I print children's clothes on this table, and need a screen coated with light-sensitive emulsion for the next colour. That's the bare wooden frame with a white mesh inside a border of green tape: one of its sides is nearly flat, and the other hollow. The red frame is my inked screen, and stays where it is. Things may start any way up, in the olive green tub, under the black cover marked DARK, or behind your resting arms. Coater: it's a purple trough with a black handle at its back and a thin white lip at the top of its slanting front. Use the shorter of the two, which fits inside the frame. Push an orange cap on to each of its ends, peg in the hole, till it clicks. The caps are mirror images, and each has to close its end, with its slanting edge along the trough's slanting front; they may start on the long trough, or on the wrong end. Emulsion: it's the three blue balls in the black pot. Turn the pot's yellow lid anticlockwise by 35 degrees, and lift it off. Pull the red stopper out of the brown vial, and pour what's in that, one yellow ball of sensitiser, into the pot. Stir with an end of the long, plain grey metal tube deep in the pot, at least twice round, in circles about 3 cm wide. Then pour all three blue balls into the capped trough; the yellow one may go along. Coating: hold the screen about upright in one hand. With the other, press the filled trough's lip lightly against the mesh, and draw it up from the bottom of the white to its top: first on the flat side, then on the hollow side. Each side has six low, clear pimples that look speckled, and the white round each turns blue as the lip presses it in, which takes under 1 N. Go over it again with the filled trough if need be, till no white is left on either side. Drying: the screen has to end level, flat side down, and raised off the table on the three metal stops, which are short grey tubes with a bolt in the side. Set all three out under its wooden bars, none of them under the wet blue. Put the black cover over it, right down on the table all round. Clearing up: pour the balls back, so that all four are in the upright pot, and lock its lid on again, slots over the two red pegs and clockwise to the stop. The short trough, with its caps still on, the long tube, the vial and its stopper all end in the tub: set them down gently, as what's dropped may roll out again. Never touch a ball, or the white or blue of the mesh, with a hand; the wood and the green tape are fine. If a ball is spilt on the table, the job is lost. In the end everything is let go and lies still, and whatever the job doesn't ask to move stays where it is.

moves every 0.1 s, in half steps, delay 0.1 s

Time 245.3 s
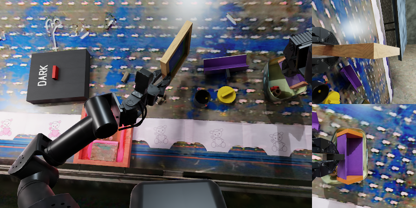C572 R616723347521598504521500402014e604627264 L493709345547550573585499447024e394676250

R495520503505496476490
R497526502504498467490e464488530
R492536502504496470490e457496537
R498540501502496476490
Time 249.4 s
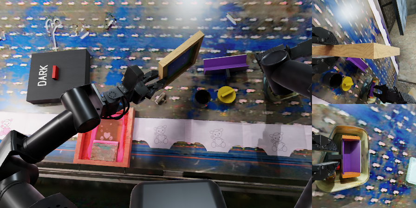C572 R611732346543590509521500402023e588620275 L490701338565553554561505421024e383663251

R427434487514530524500 L472452479505542513490
R414438483516538532500 L472454484505540513490e484462505
R407438482520542535500 L474456487504536511490e492474507
R404436482521544536500 L480460489505532509490
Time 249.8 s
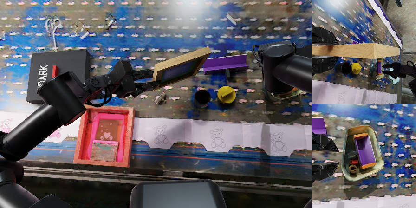C572 R597720342529595508494510401023e593611271 L485693332574559532532512406024e379653251

R401438481519542537500 L485470495503522505490
R405436483521542536500 L489482497502514503490
R404436482520544535500 L496490500501506502490
R403438480518544536500 L498496501
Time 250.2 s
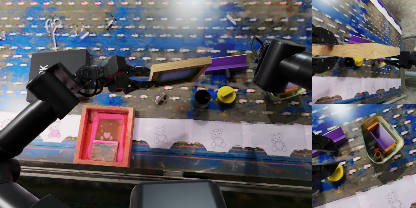C572 R578709337508598516458518411023e600608265 L483687330576561522517515402024e378650252

R403442480519542537500
R406440478519544537500
R408440477518544538500
R411440478519544537500
